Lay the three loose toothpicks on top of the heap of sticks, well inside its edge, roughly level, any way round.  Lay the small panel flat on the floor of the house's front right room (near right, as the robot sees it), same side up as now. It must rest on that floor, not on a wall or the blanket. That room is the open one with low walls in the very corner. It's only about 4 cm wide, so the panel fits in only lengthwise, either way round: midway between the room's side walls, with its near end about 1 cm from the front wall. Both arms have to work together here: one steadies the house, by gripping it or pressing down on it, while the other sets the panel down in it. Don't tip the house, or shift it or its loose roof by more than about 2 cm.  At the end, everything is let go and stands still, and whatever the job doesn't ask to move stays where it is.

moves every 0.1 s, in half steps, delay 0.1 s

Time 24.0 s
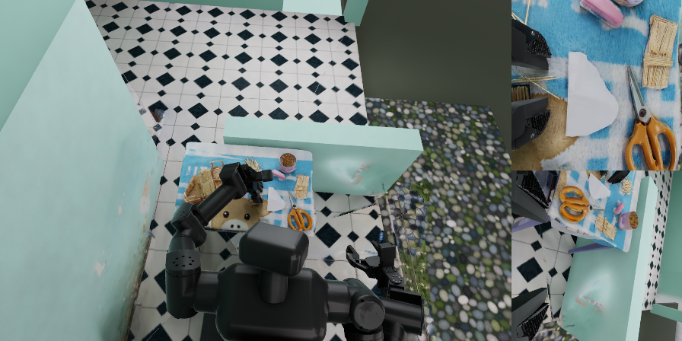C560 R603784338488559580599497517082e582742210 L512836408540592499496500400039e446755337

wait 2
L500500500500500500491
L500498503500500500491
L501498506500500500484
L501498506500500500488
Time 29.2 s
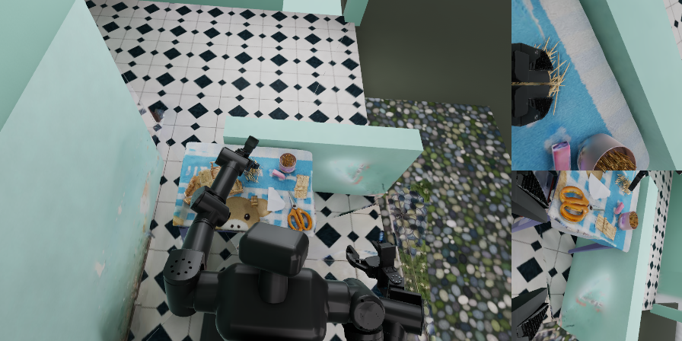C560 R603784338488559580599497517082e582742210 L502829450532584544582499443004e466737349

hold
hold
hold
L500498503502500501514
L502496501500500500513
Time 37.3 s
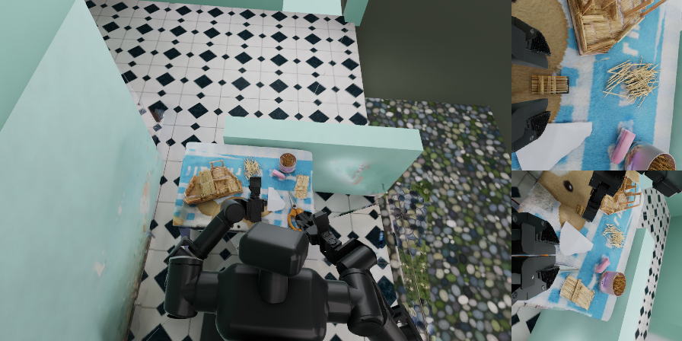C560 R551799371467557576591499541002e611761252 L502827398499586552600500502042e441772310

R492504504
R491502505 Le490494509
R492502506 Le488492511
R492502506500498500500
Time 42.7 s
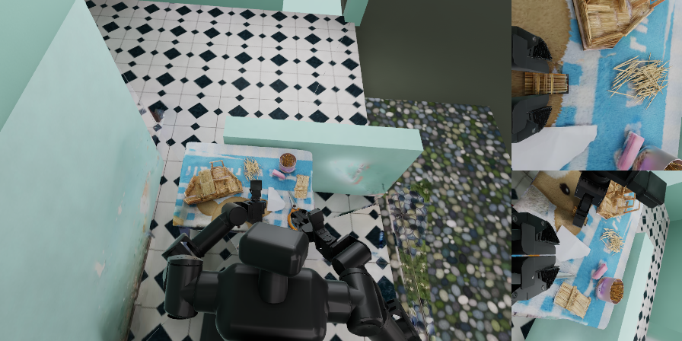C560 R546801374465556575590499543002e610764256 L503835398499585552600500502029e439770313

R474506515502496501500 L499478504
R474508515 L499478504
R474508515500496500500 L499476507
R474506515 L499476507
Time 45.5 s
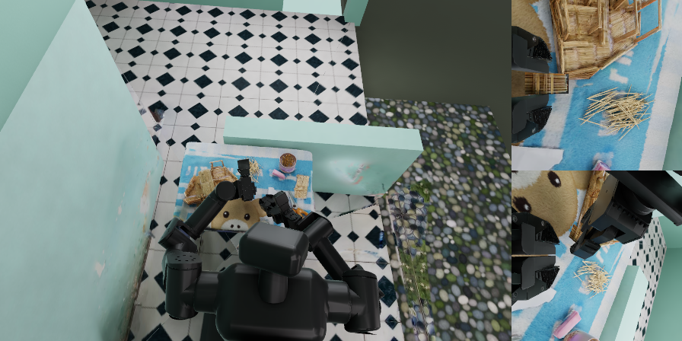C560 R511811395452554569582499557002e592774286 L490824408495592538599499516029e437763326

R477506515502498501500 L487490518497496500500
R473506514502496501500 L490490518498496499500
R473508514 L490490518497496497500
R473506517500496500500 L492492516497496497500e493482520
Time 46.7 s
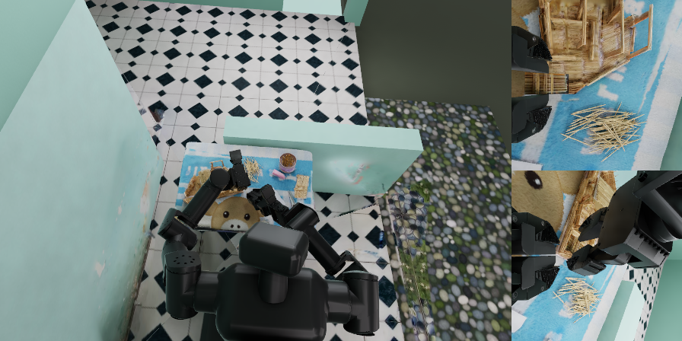C560 R497816404447554566578500563002e585773299 L483823415494596529597499524029e437756333

R474510515500496500500 L490492518497496497500e496476520
R474510515e493490528 L485490518497496500500
R477510518e494488529 L489492517497496500500
R479508516502498501500 L492492516497496500500
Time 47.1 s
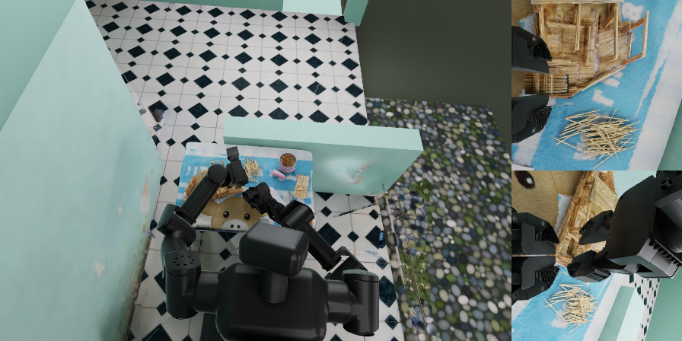C560 R492818407446554565577500564002e581772303 L480823417494597525596499527029e436753336

R481514513 L496492515497496497500
R484520513 L493492515497496497500
R485522511 L492490516497496497500
R487520513500498500500e495488525 L494490516e500476518
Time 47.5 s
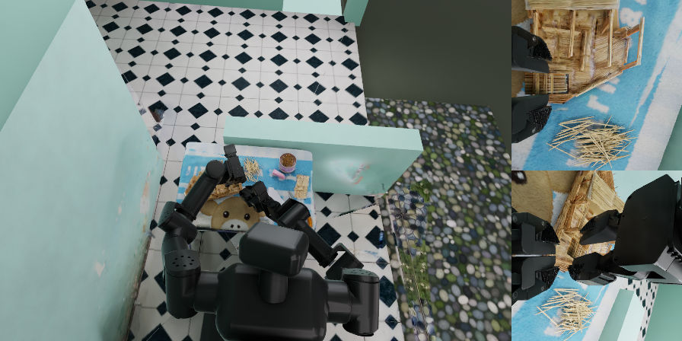C560 R488821410445553565576500565002e579771306 L478823419493597522596500529029e437751338

R488518511e499486526 L496490515498498499500e499476517
R494516513 L488492514499498502500
R492516509 L491492514497496500500
R489512507 L498492512
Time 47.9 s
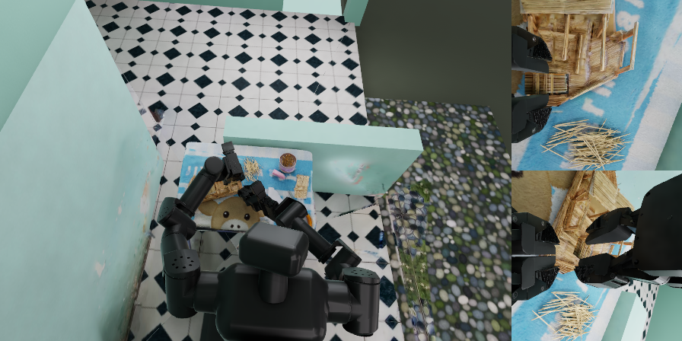C560 R486824412445553564576500565002e577769310 L476823421493598520595500531029e437748341

R491510508 L501492511
R492510506e500490518 L499494510498498499500
R493508505e503488521 L498494509
R499508507 L501492508
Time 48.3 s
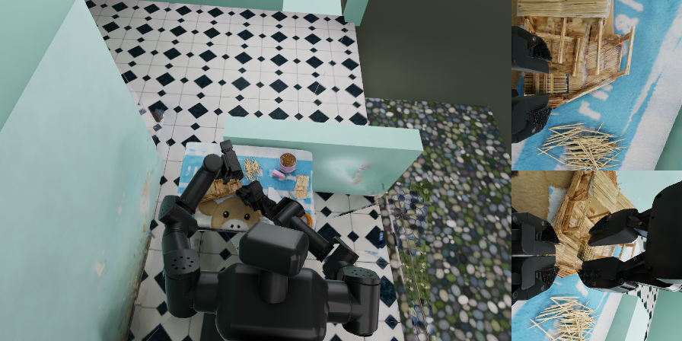C560 R484826413444553564576501565002e576768312 L475823422493598518594500533029e438746342

R499510504 L505492507
R495508503 L506494505e494486508
R493508502 L505494504e494486508
R495508503e501492514 L498494506
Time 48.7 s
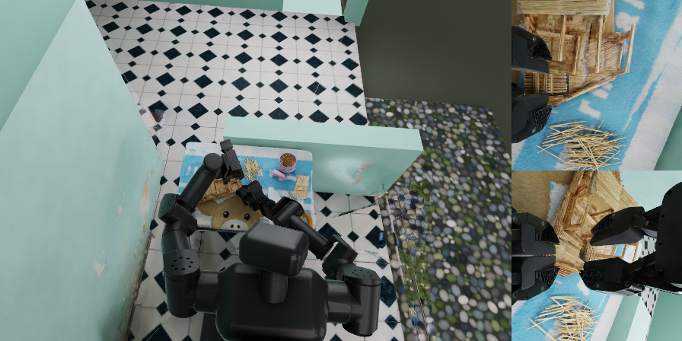C560 R484828414445553564576500565002e575767314 L475823422494598518594500533029e438745343

R496508502e503490515 L501494506
R502506504 L503494505
R503508500 L503494505
R504512498 L502494504
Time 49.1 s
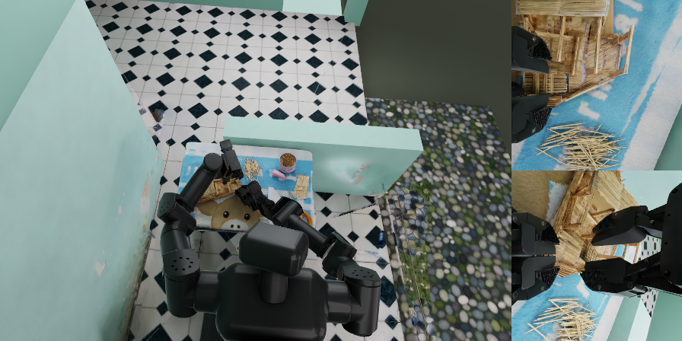C560 R483829415444553564575500566002e575766315 L475822422493598518594500533029e437744343

R504514495 L502494504
R505518494 L503496503
R505516494e506494508
R505516494e508494509 Le493490505
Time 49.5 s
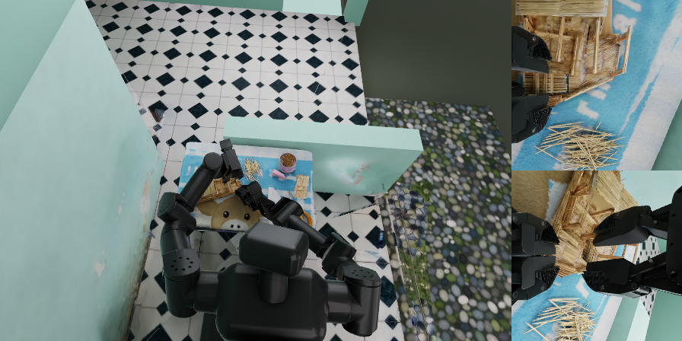C560 R483829415444552565576500565002e575766316 L475822423494598518594500533029e437744343

R507514495 Le493490505
R508514494 L496496502
R508514494
R508514494
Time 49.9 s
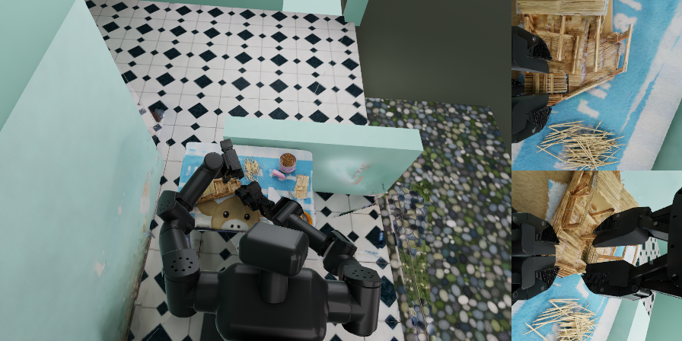C560 R483830415444552565575500566002e576765317 L475822423494598518594500533029e437743344

R508514494
R508514494
R508514494
R507514495
R507514495 L500504500
R505512494 L501508498
R505512494 L501512496
R507512495 L501512496
R507514495 L502514494
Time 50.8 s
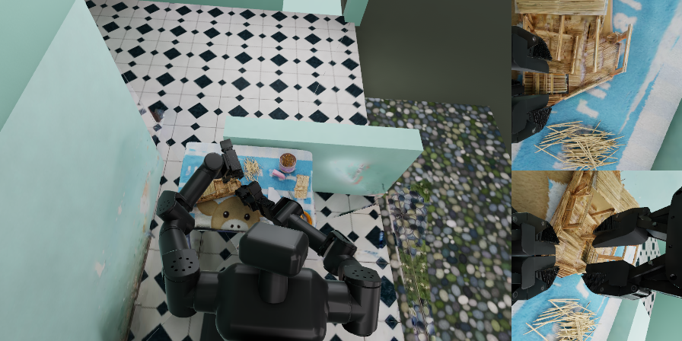C560 R483830415444552565575500566002e576765317 L475823423494598518594500533029e436743344

R505512494 L501514496
R507512495 L502516494
R507512495 L501512496
R505514494 L503512497
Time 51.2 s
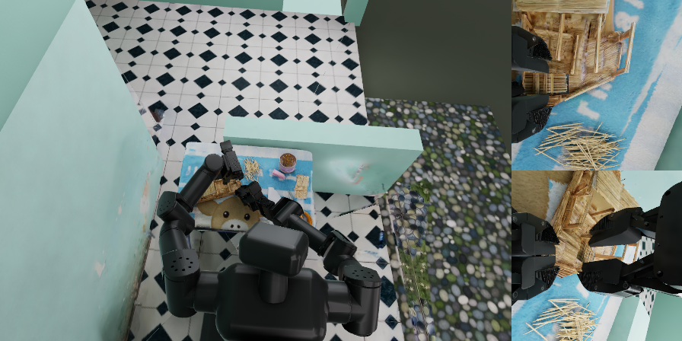C560 R483830415444552565575500566002e576765317 L475824423494598519594500533029e437744343

R505514494 L503514497
R507512495 L503516497
R507512495 L503514497e502494504
R505512494 L503514497e502494504
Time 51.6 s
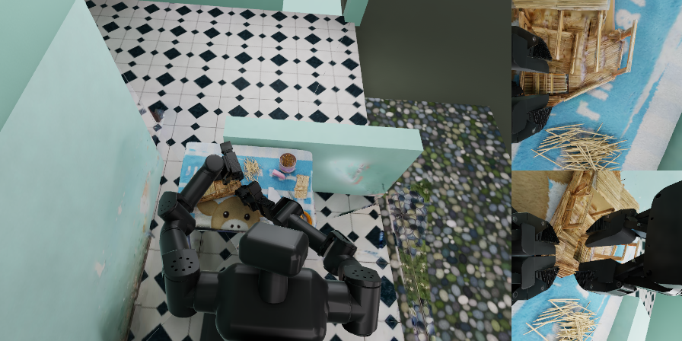C560 R483830415444552565575500566002e576765317 L475826422494598518594500533029e437744343

R505512494 L497510500
R507512495 L497510500
R507514495 L500508500
R505514494 L503510500
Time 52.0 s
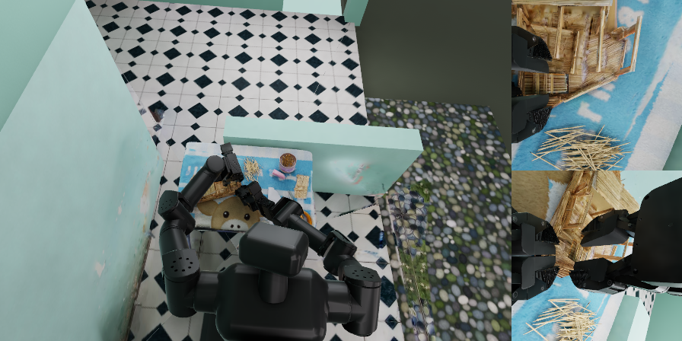C560 R483830415444552565575500566002e576765317 L475828422494598518594500533029e437743344

R507512495 L503512500
R507512495 L501514498
R505512494 L501510498
R505512494 L504508498
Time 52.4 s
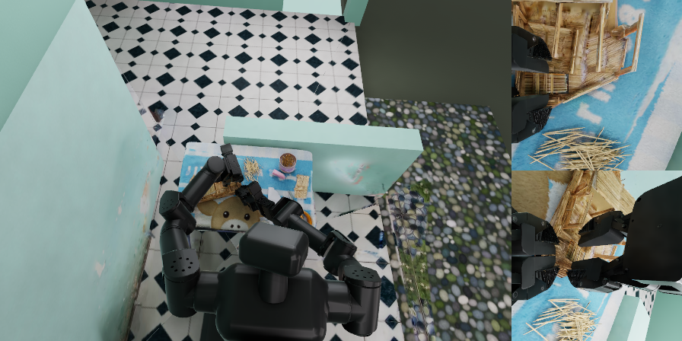C560 R483830415444552565575500566002e576765317 L475830422494598518594500533029e438744344

R507512495 L504508498
R507512495 L501510498
R505512494 L501510498
R505512494 L501510498
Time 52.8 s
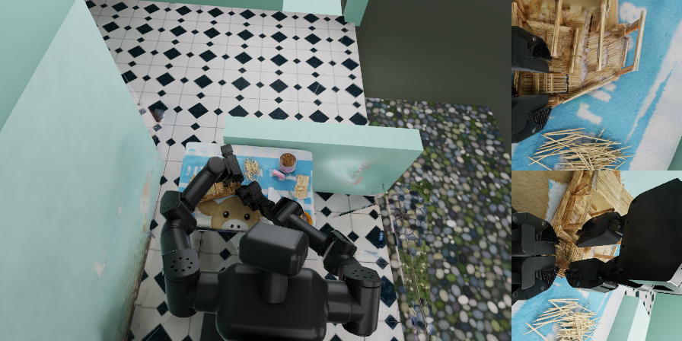C560 R483830415444552565575500566002e576765317 L475831422494598518594500533029e438744344

R507512495 L504510498
R507512495 L500500500
R505512494 L500500500
R505512494 L500500500
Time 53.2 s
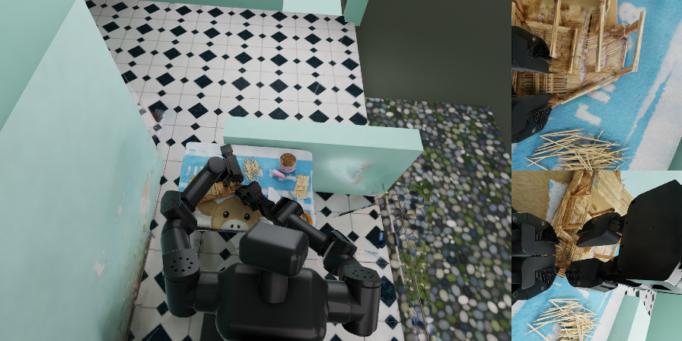C560 R483830415444552565575500566002e576765317 L475832423494598518594500533029e439744344

R505512494
R505512494
R507512495
R507512495 L501498498500500500514
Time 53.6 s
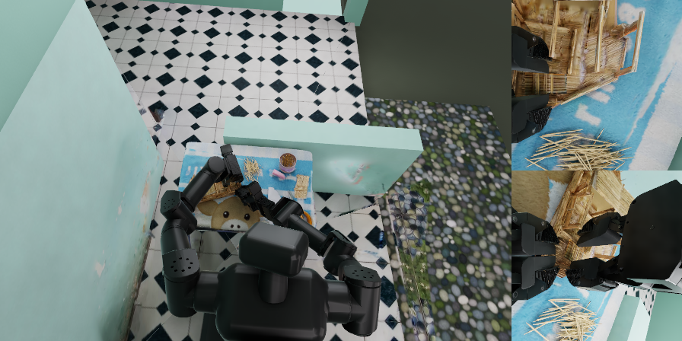C560 R483830415444552565575500566002e576765317 L475832423494598518594500533029e439743344

R505512494 L501498498500500500506
R505512494 L501486498
R507512495 L498476499
R505512494 L499436502
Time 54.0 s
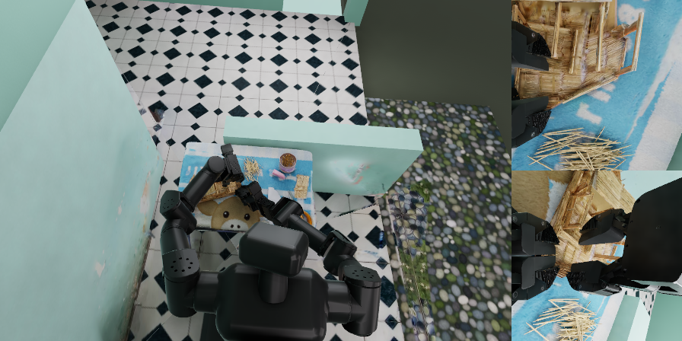C560 R483830415444552565575500566002e576765317 L475830422493598518595500533036e438743344

R505512494 L499402502
R505512494 L501428506
R507512495 L502472507
R505512494
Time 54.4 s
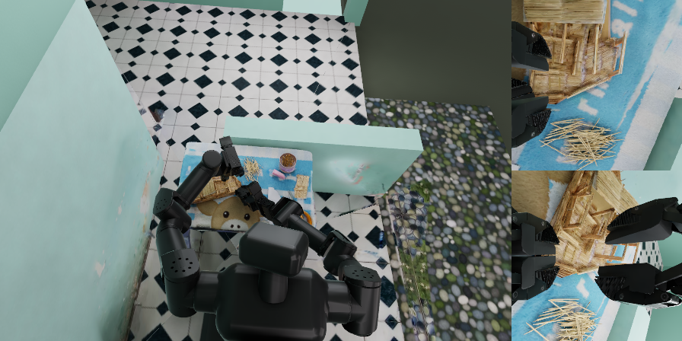C560 R483830415444552565575500566002e576765317 L475816423494598518594500533036e434741344

R505512494
R507512495
R507512495
R505512494
R505512494
R503506497
R500500500
R500484500
R501466498
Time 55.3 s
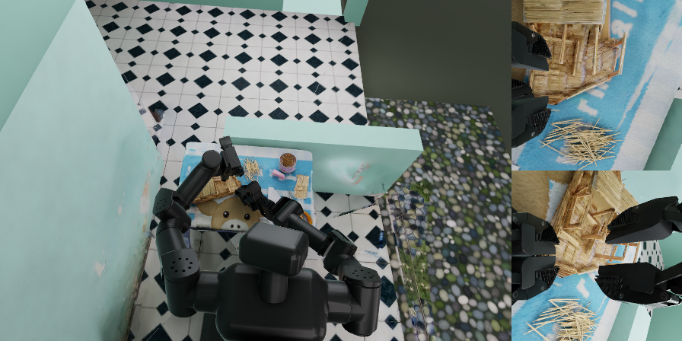C560 R483830414444553564575500566002e577765317 L475816423494598518594500533036e434741344

R514440486
R525422476
R515446482e545492496
R496476492e516494503
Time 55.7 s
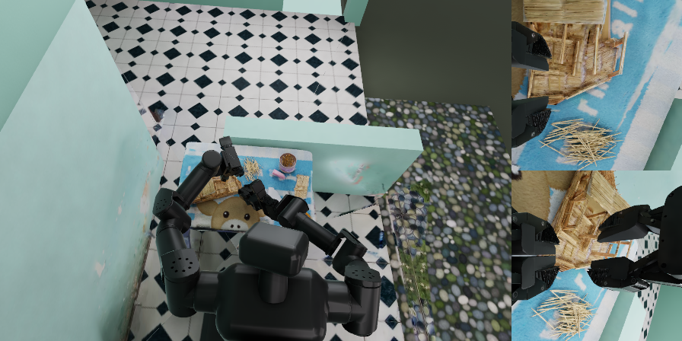C560 R487821411445554564576500565002e584764316 L475816423494598518594500533036e434741344

R493492499
R497494503
R499494504
R499494504
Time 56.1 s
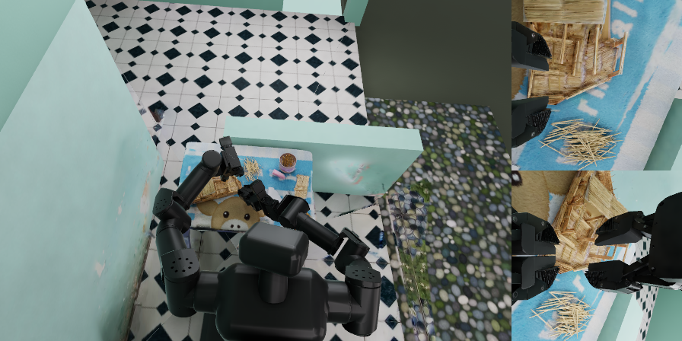C560 R487819410444553564575500566002e585763316 L475816423494598518594500533036e434741344

R499496502
hold
hold
hold
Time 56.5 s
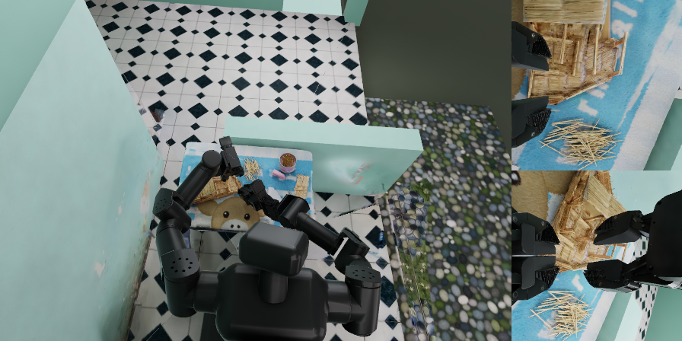C560 R487819411444553564576500566002e585763317 L475816423494598518594500533036e434741344

hold
hold
hold
hold
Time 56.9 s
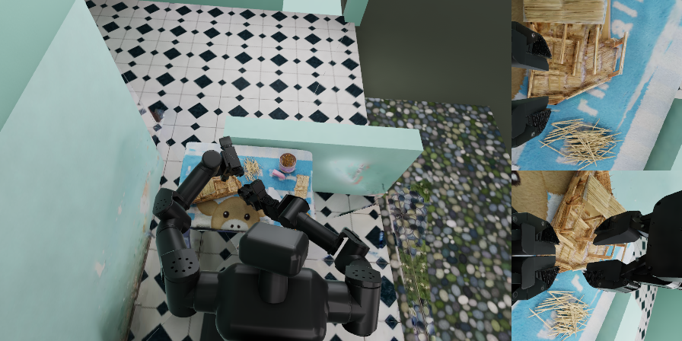C560 R487819410444553564576500566002e585763317 L475816423494598518594500533036e434741344

hold
hold
hold
hold
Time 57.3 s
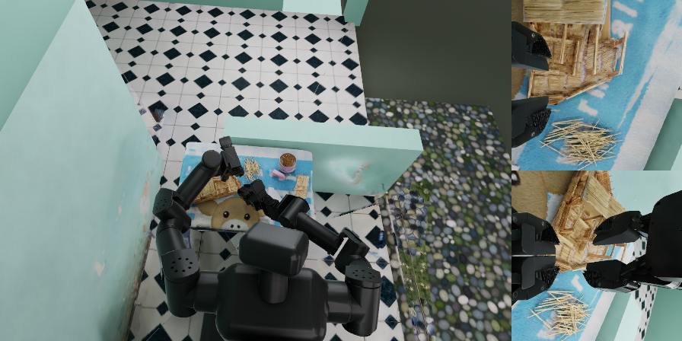C560 R487819411444553564576500566002e585763317 L475816423494598518594500533036e434741344

done
